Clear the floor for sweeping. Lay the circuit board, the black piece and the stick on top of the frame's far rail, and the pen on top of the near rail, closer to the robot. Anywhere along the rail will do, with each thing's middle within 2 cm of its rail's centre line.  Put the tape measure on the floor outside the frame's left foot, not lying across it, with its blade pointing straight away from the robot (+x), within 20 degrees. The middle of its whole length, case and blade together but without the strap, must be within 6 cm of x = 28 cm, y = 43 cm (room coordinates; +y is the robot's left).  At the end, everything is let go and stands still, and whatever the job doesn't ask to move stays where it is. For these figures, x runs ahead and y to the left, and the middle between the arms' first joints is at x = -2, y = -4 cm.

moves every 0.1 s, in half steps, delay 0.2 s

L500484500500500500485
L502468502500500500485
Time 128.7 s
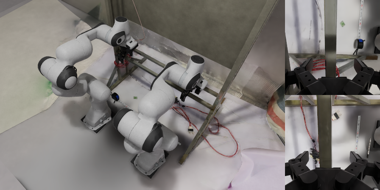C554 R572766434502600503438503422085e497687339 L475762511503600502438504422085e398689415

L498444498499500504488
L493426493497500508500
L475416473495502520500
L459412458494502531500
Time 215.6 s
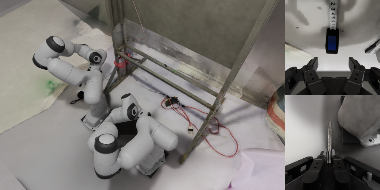C554 R513836405544583465438500422008e462728324 L383823492449557436578500438064e369702465

hold
hold
hold
hold
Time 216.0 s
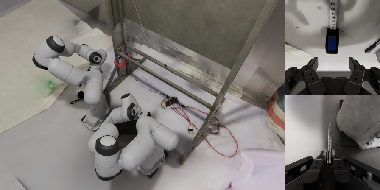C554 R514835404545582464438500421008e463728322 L383823492449557436578500438064e369702465

R500484512
R503468523498502498492
R505442539
R505426553496502499492
R507406568
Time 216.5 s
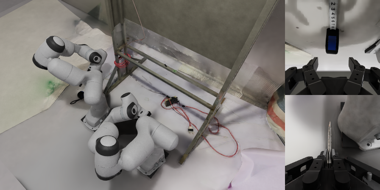C554 R515831405546581464438501422008e462728323 L383823492449557436578500438064e369702465

R510390576496502501492
R512380578
R514374577
R517370573
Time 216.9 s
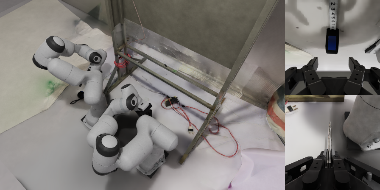C554 R517817413547580463437501422008e460727326 L383823492449557436578500438064e369702465

R519370569
R521368567496498501492
R522368565
R524368564498498502492
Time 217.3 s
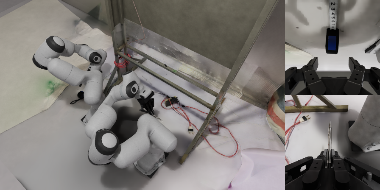C554 R520797423547580463436502423008e456726334 L383823492449557436578500438064e369702465

R528368564
R532368565
R537370567
R545378574497496506492
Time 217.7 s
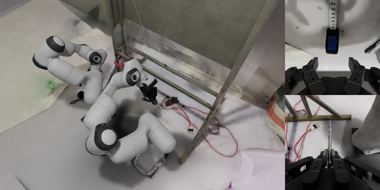C554 R524777431548580464436503423008e454724342 L383823492449557436578500438064e369702465

R552384581497496508492
R563398589495496509492
R570406596494496511492
R563444587494498513492e551410606
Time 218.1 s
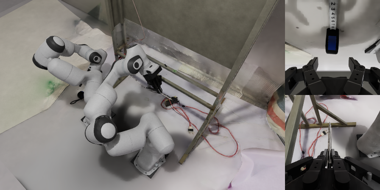C554 R531757439550579465437506422008e453719353 L383823492449557436578500438064e369702465

R551476573494496513492e550422583
R536500561496496512492
R525512552497494510492
R520516549497492506492
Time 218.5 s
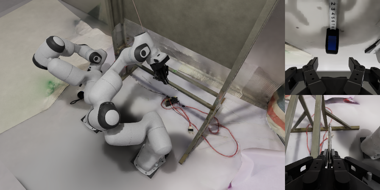C554 R540748448547580464436503423008e456711366 L383823492449557436578500438064e369702465

R518514547497492504492
R520514545500494502492
R523514543499494504492
R525514544499494504492
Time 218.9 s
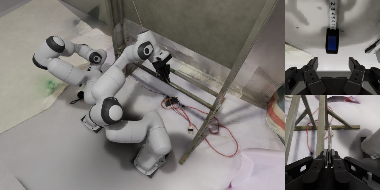C554 R542748451546581463436501423008e459707369 L383823492449557436578500438064e369702465

R521512539499494504492
R517510537499494504492
R512510532499494504492
R510508532502494502492
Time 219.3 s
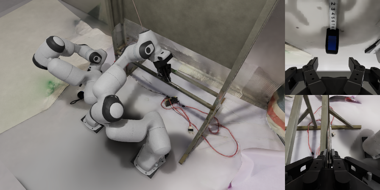C554 R544749453545581463436500423008e460706371 L383823492449557436578500438064e369702465

R510508530502494502492
R510510530500494502492
R509508523
R508506517
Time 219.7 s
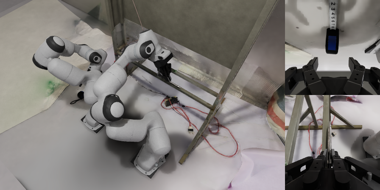C554 R544749454546581464437501422008e460706372 L383823492449557436578500438064e369702465

R505502509
hold
hold
hold
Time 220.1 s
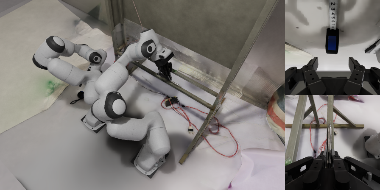C554 R546750457545582464438500422008e462704374 L383823492449557436578500438064e369702465

R499500496
R499500496
R499500496
R499500496
R499500496
R499500496
R499500496
R497506494
R497514494
R497516494
R499518494
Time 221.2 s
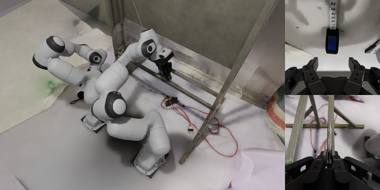C554 R546750457545581464438499421008e462704374 L383823492449557436578500438064e369702465

R499516496
R500514498
R500512500
R500510502
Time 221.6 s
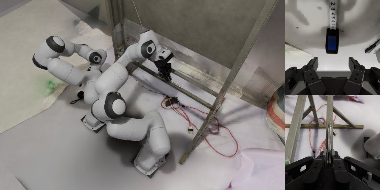C554 R545751456546581463438499421008e461704374 L383823492449557436578500438064e369702465

R500508502504500501517
R500508502504500501517
R498508502504500501516
R498506500504502501506
